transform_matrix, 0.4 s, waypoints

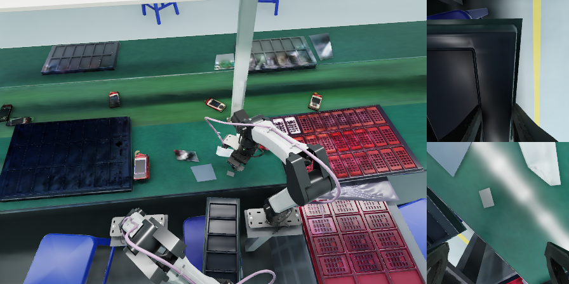R 215 -152 117, 0 11 -99, 78 -62 -7, 90. L -242 -36 -11, 0 -1 -100, -99 11 0, 26. Camera -197 -23 938, 53 -2 -85, -6 -100 -1
right matrix: 0.624 0.782 -0.001 0.215 0.777 -0.619 0.112 -0.152 0.087 -0.071 -0.994 0.117; gripper: 0.090
left matrix: -0.109 -0.994 0.000 -0.242 -0.994 0.109 -0.009 -0.036 0.009 -0.001 -1.000 -0.011; gripper: 0.026

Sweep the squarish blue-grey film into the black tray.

right matrix: 0.439 0.890 -0.128 0.198 0.899 -0.434 0.064 -0.119 0.002 -0.143 -0.990 0.068
left matrix: -0.110 -0.994 -0.004 -0.232 -0.994 0.110 -0.004 -0.033 0.004 0.004 -1.000 -0.079; gripper: 0.000
